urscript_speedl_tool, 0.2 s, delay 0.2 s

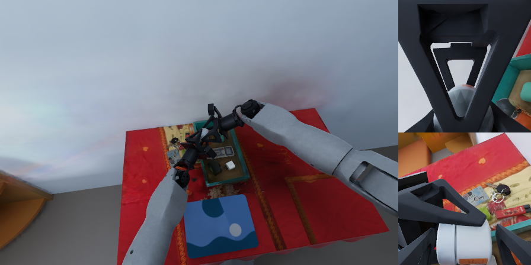R 16 682 435, -84 53 -13, 4 29 96, 63. L 12 691 439, 44 -1 90, 54 80 -26, 41. Base. Head -8 56. Camera 856, -1 84 54, 100 1 0

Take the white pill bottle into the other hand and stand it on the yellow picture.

speedl(in_tool([0.014, -0.008, -0.018, 0.00, 0.02, -0.03]), a=5) # right
rq_move(69) # right
speedl(in_tool([0.004, 0.005, 0.002, 0.00, 0.00, 0.00]), a=5) # left
rq_move(176) # left
set_base([0.000, 0.000, 0.00])
set_head([0.00, 0.00])
